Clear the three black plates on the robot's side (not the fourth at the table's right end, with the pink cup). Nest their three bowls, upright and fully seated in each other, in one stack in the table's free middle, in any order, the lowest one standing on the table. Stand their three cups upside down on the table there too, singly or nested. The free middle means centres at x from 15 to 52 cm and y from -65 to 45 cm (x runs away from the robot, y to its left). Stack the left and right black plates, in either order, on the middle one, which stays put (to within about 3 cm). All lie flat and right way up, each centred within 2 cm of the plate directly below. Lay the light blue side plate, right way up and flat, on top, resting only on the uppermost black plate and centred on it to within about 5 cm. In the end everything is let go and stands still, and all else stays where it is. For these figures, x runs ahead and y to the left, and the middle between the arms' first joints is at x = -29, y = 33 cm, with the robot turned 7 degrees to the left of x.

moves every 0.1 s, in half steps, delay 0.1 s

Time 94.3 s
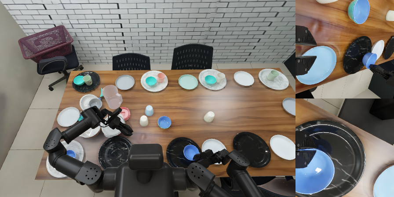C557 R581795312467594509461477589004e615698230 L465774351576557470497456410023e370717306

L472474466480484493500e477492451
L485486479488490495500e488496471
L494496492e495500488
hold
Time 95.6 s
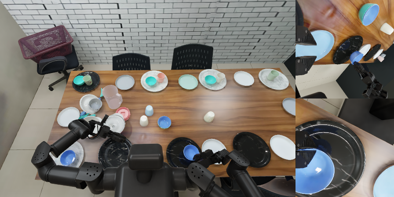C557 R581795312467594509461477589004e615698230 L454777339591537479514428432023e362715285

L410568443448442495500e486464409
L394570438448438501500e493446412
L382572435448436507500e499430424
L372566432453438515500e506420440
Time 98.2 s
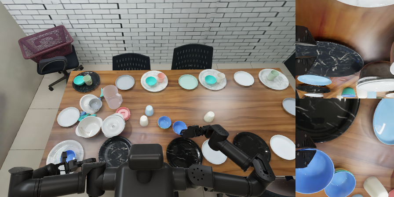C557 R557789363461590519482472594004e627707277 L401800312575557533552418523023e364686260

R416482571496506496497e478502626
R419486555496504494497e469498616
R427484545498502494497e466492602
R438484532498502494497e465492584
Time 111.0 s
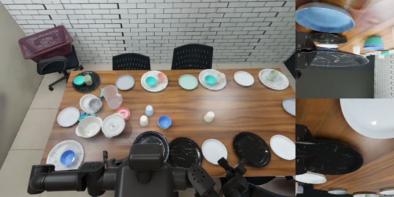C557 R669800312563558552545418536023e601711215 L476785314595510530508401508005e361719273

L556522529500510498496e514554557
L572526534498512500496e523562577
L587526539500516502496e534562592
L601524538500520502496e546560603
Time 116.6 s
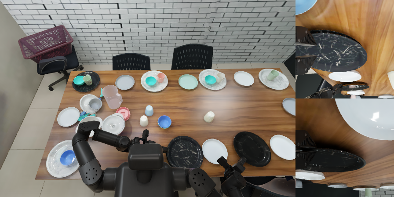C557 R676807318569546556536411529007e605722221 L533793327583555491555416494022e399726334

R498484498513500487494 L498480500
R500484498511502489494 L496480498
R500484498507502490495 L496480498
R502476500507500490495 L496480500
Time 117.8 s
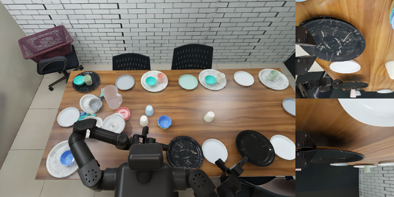C557 R675798317575528560522404517005e601726218 L533780327583555492554416493022e396721333

R502488504 L496506498
R504490504 L496506498
R504490504 L496504498
R502492502 L498504498
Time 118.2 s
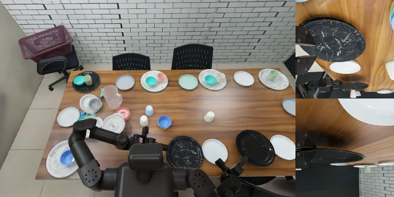C557 R675798318575527560522404517005e601726218 L533781327583555492555417494022e396721333

R500494502
R500496502
hold
hold
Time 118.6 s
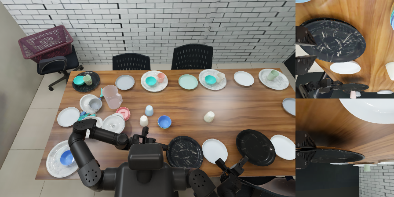C557 R676797318575527560521404516005e601726218 L532781327583555492555417494022e395721332

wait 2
L496500500e498500498
L488502501500504504500e490502493
L472508502500506508500e477508483
L459510511502508508500e466512472
L443516512503510512500e458512465
L425524517505510518500e453512457
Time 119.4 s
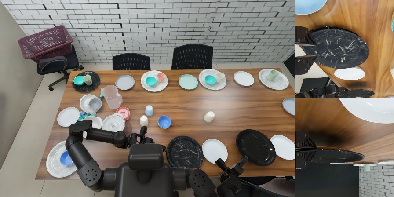C557 R676797318575527560521404516005e601726218 L524784326577562486561422489022e389722328

L409530518509512519500e449512451
L391538519509512523500e449508445
L377544520510510527500e450504443
L371544520510510527500e454502443
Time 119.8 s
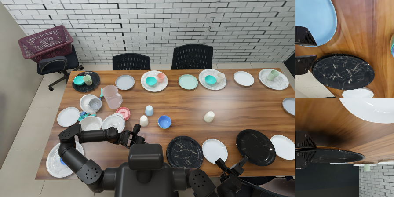C557 R676797318575527560521404516005e601726218 L501793329563576483573435478022e379724317

L369542516510510527500e461498444
L373538514510508527500e465496450
L388530509508506526500e473494458
L414522505505504520500e482494469
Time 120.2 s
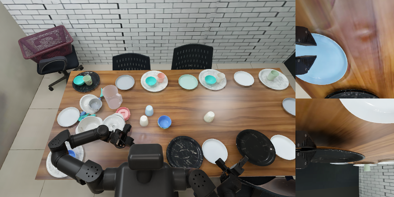C557 R676797318575527560521404516005e601726218 L475801330545588484582452469022e372724308

L448512505503504510500e489496483
L478504505e496500494
L494500506
hold
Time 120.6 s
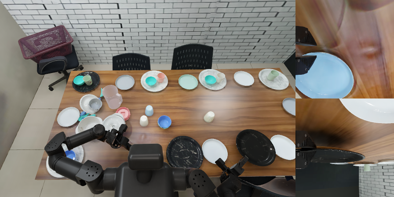C557 R676797318575527560521404516005e601726218 L468802330541590484584456467022e370723305

hold
hold
R494494502500494496496e502494500
R475480514497482486496e508476498
R443468524495464478496e516454499
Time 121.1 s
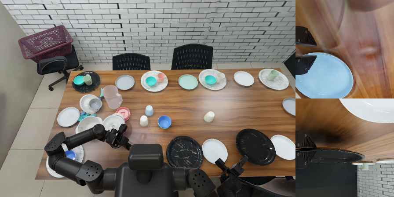C557 R674794319573522565515403517005e602722218 L468802331541590484584456467022e370723305

R398468532490448475496e522430501
R353478527489434477496e526416506
R310494510487422485496e527406514
R282510477486418493496e528404524
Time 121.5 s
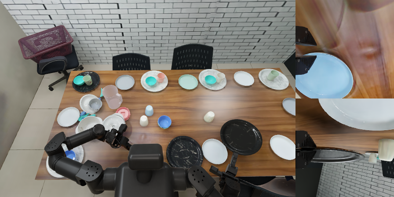C557 R644786327538515591486403521005e606708220 L468802331541590484584456467022e370723305

R268520440484418505496e528408534
R270520408483422517496e527416540
R295510386482434525496e523428543
R331498386482446527496e518442539
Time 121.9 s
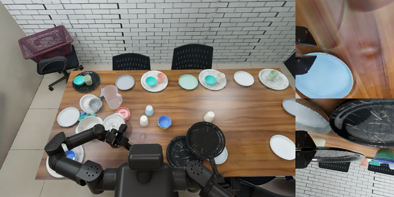C557 R597787312481523595482404519005e611693226 L468802331541590484584456467022e370723305

R376490401485462525496e512458531
R430492436489480517496e507476520
R474498472492494506496e503488510
R496500492
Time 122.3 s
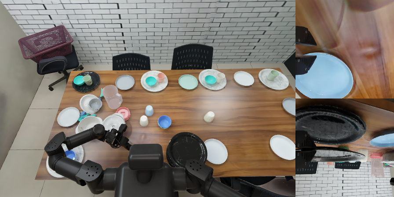C557 R580786298461526588489403524005e613686231 L468802331541590484584456467022e370723305

hold
hold
hold
R500512500 L504504498
R498522500498500500496 L506508498
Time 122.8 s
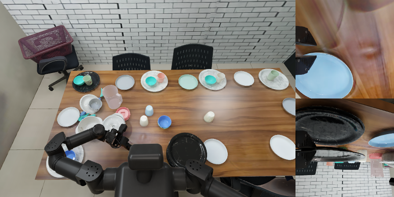C557 R579786298461526588490403524005e613686231 L468803331541590485584457467022e370723305

R500526500496500498496 L510510495
R502526500 L510510493
R502526500496500498496 L510510493
R502528500494500496496 L512510493
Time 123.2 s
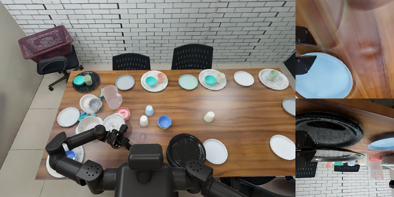C557 R579791298461529587489404526005e615689232 L469805331541590485584457467022e371724305

R502528498 L512510493
R502528498496500498496 L510510493
R502528500 L510510493
R502526500496500498496 L510510495
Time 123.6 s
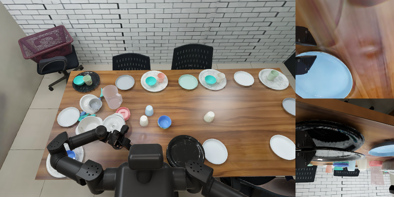C557 R579796298461531587487405529005e616693232 L471807330541590485584457467022e371725306

R502528498 L510512495
R502526498496500498496 L508512496
R502520500 L508512494
R502514500 L508514496
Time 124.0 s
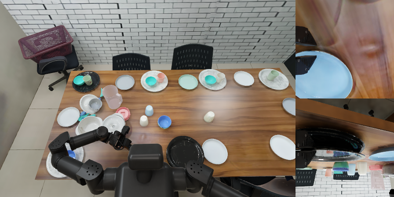C557 R579800298461534586487406531005e617696233 L472809330541590485584457467022e372727307

R502514498 L506514496
R502514498 L506512496
R500508502492502496514 L506512496
R500502504484502493512e492466496 L506510496
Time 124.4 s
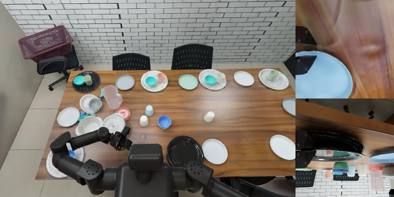C557 R579803298462536585486407533006e617695233 L473811329541590485584457467022e373728307

R498502504481500491515 L506508496
R500508502479500489509 L506508498
R500510502477500489505 L504506498500500500479
R500508502477500489500 L502502498500500500479
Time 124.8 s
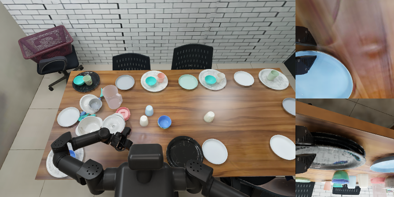C557 R579804299465551579479414547021e616689233 L474813329541590485584457467015e373729308

R504504492488500495500 L502500496500500500486
R507500480
R514504473
R514506471
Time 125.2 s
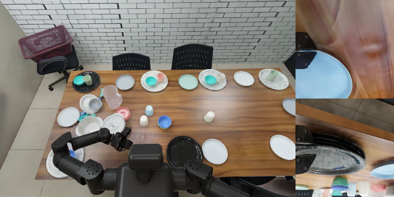C557 R580804298466555576478416550021e615685234 L474812329541590485584456467004e373729308

R514506471 L500490498
R512506471 L500480500
R509496479 L502472502
R505488486 L502470504
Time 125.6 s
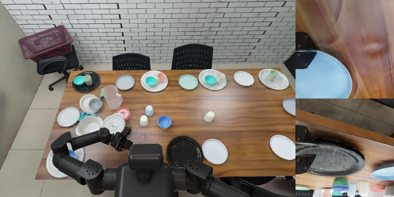C557 R581803294466555576478416550021e614684234 L474810328540590484584457468004e373728308

R504480494 L502470504
R504478496 L502470504
R504480496 L500470504
R502480494 L500472504
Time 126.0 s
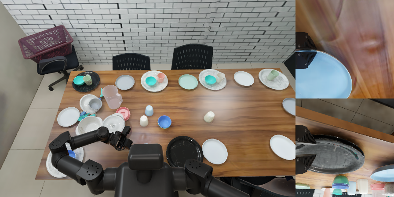C557 R582799294466555576478417550021e612679233 L474805328540590484584457468004e372726307

R502478494 L502472504
R504478496 L502470504
R504480496 L502470504
R504480496 L502470504
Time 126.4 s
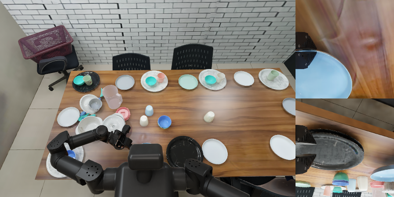C557 R581794293466555576478416550021e610674234 L474800328540590484584457468004e372724307

R502478496498500500528 L502470504
R504478496498500498528 L500470504
R504490494498500498521 L500480504
R502500494498500500508 L502492502
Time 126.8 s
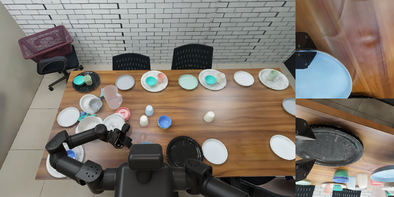C557 R582789293466555576477417550047e608670234 L474795329540590485584457467004e371723307

R502504496 L502496502
R504504496 L502496502
R506504496 L500496502
R506504494 L500496502
R504504496
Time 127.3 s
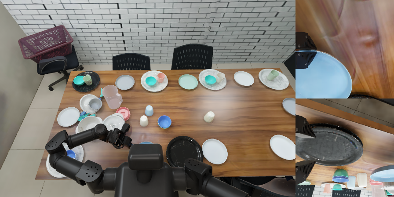C557 R582789293466555576478417550049e608669234 L474795329540590485584457467004e371722307

R502502498
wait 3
L508500504e504502508
L527504512e518508525
L552508525498498498497e535516548
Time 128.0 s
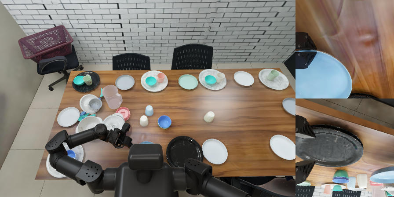C557 R582790293466556576478417551049e608669234 L477795330541590485584456467004e374723310

L576512531e552520565
L596514534e571524578
L614514531498500498497e587524583
L628514526e603524582
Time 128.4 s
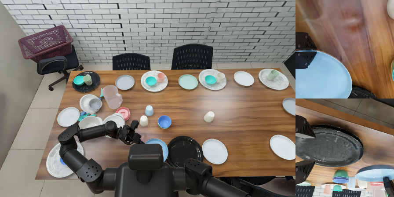C557 R582790293466556576478417551049e608669234 L496796336543589484583454468004e387727324

L635514520e615520577
L639512506e624516567
L636510496500502504497e628512554
L627508486e625508540
